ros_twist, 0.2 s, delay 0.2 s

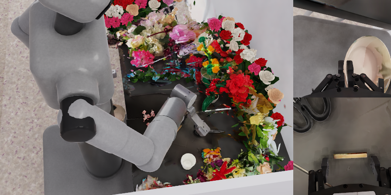R 330 5 26, 1 0 -100, -73 -68 -1, 62. L 70 179 -52, 63 -40 -67, 2 -85 53, 4. Camera 106 -642 1410, 7 50 -86, 99 -14 0

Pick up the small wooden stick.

right_twist: {linear: {x: -0.002, y: 0.003, z: -0.015}, angular: {x: 0.00, y: -0.01, z: 0.01}}
right_gripper: {position: 0.063}
left_twist: {linear: {x: 0.043, y: -0.056, z: 0.005}, angular: {x: 0.02, y: 0.03, z: 0.00}}
left_gripper: {position: 0.000}
